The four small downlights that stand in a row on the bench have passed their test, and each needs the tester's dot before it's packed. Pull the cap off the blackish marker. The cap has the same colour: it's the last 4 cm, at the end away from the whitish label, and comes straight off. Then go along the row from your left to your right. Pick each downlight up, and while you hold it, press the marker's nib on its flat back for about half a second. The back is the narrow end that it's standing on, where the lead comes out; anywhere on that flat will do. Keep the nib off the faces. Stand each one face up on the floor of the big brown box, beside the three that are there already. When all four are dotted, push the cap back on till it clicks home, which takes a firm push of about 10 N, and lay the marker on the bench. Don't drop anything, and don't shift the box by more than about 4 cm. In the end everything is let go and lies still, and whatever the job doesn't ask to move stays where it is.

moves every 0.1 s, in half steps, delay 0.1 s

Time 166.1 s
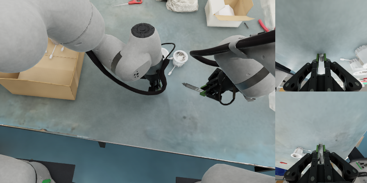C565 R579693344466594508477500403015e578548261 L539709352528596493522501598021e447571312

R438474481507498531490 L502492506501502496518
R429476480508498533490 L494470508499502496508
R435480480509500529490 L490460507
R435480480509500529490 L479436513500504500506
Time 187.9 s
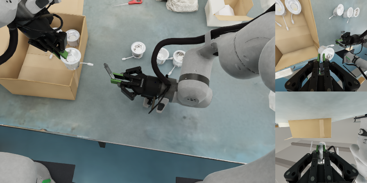C565 R491680348402505522478500402015e580566297 L452657353537592492591462485009e423547249

L517488528503506495491
L510494520
L505498509
hold
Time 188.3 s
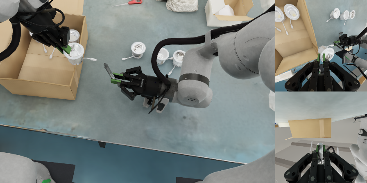C565 R491680348402505522478500402015e580566297 L454655357539592493590460482009e423547252

L501500496
L500498494
L500496494
L498496494
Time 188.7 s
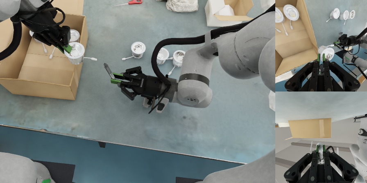C565 R491680348402505522478500402015e580566297 L455656358540592493590460481009e424547253

L499496496
L499496496
L499496496
L499496496
L499498496
hold
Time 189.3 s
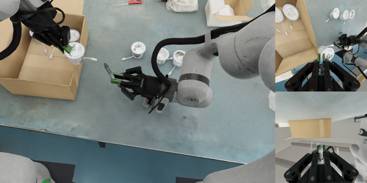C565 R491680348402505522478500402015e580566297 L455655357540591492590459481009e424547253

hold
L499502496
L499502496
L499504496
L499504496
L499502498
L498502499
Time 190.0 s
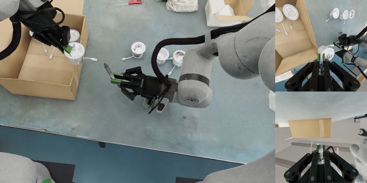C565 R491680348402505522478500402015e580566297 L455655357540591492589459481009e423547252

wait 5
R501492502 L501478504
R501486502501500504490 L502454506
R502478501500500506490 L505426509
R502476499500500508490 L505404511
R502476499500500508490 L503402511
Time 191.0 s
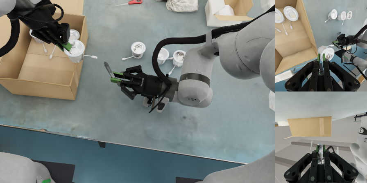C565 R491678348402503522478500402015e580565296 L456650357541591493589459481009e423547250

R502474499502500508490 L511404509
R500472500503500510490 L520408504
R500476500502500508490 L521426502497500505491
R500484500 L544452493495500506491
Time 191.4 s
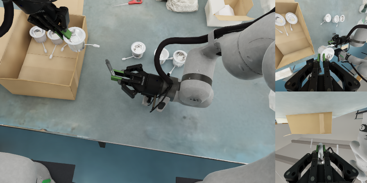C565 R492674348402498522478500402015e580564295 L458636358543590494588457481009e423548245

R499492498 L564476485496500507491
L562492483495502506491
L571498480
L575500479
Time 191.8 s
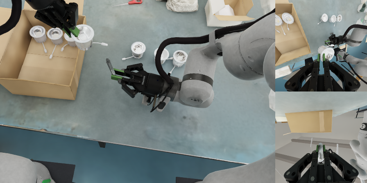C565 R492673348402497522478500402015e581564295 L466631355541591493589459481009e424548243

L578500481
L578502482
L567510486
L557518487
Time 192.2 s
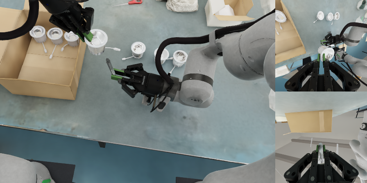C565 R492673348402497522478500402015e581564295 L475631352540591492589459481009e424548242

L539528492
L526532496
L516526499
L513524502
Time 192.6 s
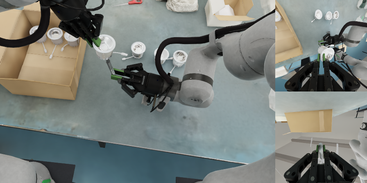C565 R492672348402496522478500402015e581564295 L480634350540591492589460481009e424548242

L514522504
L514520504
L514520504
L514522504
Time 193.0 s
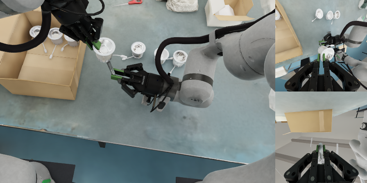C565 R491672348402496522478500402015e581564295 L480637349539592492590460482009e424548242

L514522504
L516522505
L514518506
L514518506
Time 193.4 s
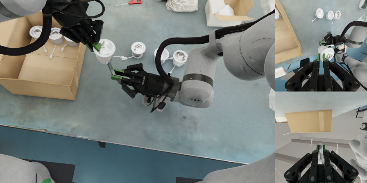C565 R492672348402496522478500402015e581564295 L480638349540591492590459483009e424548242

L514516504
L512516505
L512516505
L512516505
L512514505
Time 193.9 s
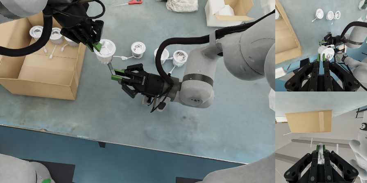C565 R492673348402497522478500402015e581564295 L481639349540591493590459483009e424548242

R497498503 L509514503
R497496503 L505512503
R497496503 L502510501
R497494503 L502510501
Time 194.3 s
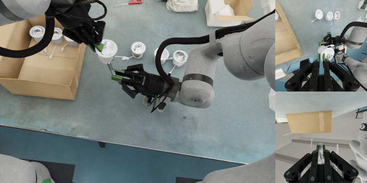C565 R492673348402498522478500402015e581564295 L482639349540591493589459482009e424548242

R497494503 L502508501
R496494501 L502508501
R496494501 L502484501
R496496501 L502460501
R496496501 L473450508498508501491
L445444512498514501491
R503508497 L435452513499516502491
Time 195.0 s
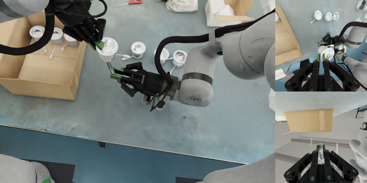C565 R491671348402495521479501402015e581564294 L482637350541591493589458480009e424548242

R507514496 L414462520499518504491
R507514496 L403470523497522505491
R507514496 L394478528497526505491
R508514498 L413480524497520505491
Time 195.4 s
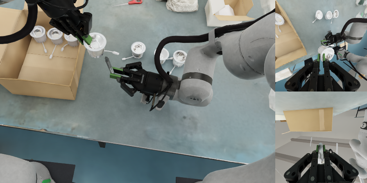C565 R491671348402495521479501402015e581564295 L472634352541591490586458472009e423548243

R506512498 L413490529495522506491
R502510499 L409496530495524506491
R500506500 L398502535495526506491
R498504501 L413498531495520506491
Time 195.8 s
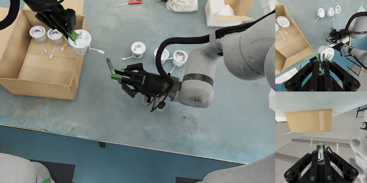C565 R492672348403496522478500402015e581564295 L461635355540591487583458463009e423547248

L414506533495522506491
L414512533495524506491
L404520535495526506491
L417514529495520506491
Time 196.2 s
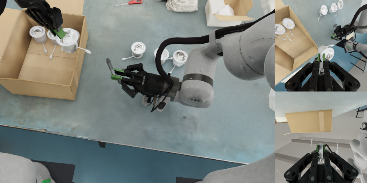C565 R492673348402496522478500402015e581564295 L451639359538591483579459454009e422547255

L416518532495522506491
L414520533495524506491
L406526535495526506491
L419518529494520506491
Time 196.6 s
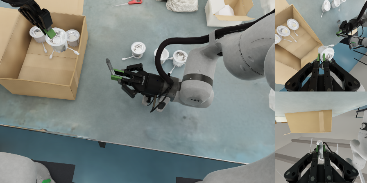C565 R492673348402497522478500402015e581564295 L442644363536591480574459446009e422547263

L422530526493520504491
L426540525493520504491
L428546524494520506491
L437560521495514506491
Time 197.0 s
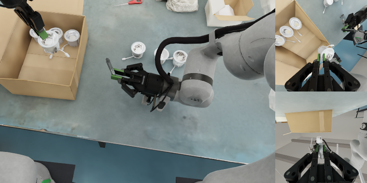C565 R492673348402497522478500402015e581564295 L434652367534591476568459440009e422548271

L449572520495508506491
L460558514497506505491
L469564509497504505491
L475570506
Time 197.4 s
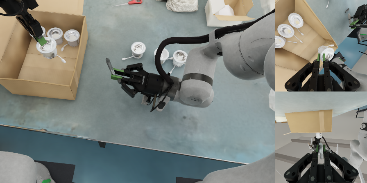C565 R491673348402497522478500402015e581564295 L430663369532591473566458437009e422550280

L478554503
L483558499
L487562500
L490564501
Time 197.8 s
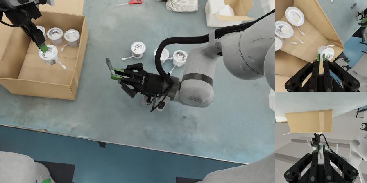C565 R491673348402497522478500402015e581564295 L429674369530591472566459437009e423551285

L492566502
L492560502
L493554504
L493546504
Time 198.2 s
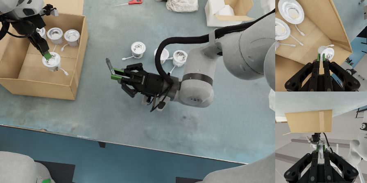C565 R491673348402497522478500402015e581564295 L429685368530591472566459437009e423554291

L493540504
L491536505
L491532505
L490526503
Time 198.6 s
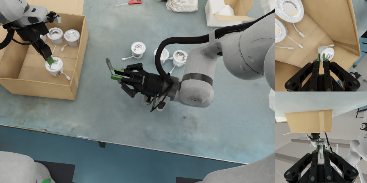C565 R491673348402497522478500402015e581564295 L429693368529591472566460437009e424556296

L490522503
L490512503
L492508502
L492506500
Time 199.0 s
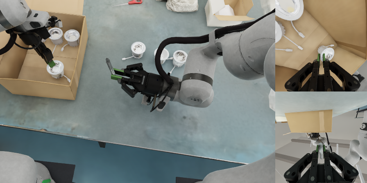C565 R491673348402497522478500402015e581564295 L429697368529591472566460437009e424557298

L492504500
L492506500
L492508500
L490504501
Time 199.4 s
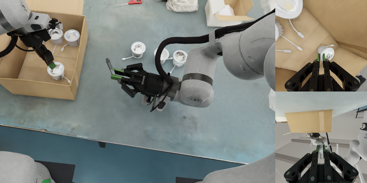C565 R491673348402497522478500402015e581564295 L429700367529591472566460437009e424558300

L490500503
L492500502
L492500502
L492500502
L492500502
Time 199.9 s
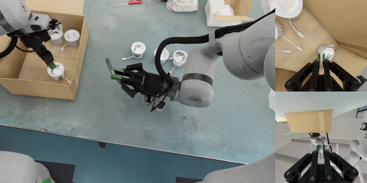C565 R491673348402497522478500402015e581564295 L429700367530591472566459437009e424558300

L492500502
L492498502
L492498502
L492498502
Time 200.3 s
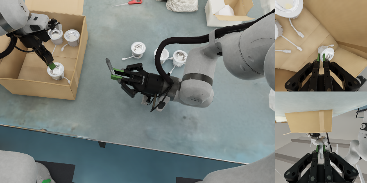C565 R491673348402497522478500402015e581564295 L429700367530591472566459437009e423558300

L495498504
hold
hold
hold
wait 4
